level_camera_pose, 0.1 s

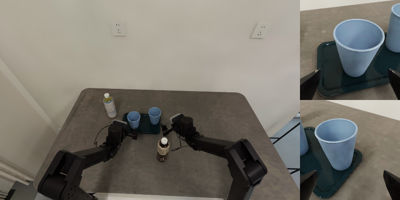R 112 734 506, -50 43 75, 84 3 54, 89. L -129 744 473, 27 46 84, 95 -1 -30, 89. Camera 840, 0 73 68, 100 0 0
R528684376450543575584503554089 L468686368527546584595499470089

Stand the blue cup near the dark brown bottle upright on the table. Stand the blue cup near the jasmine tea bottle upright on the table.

R524685378450546574583502556089 L468686368528547584595499469089
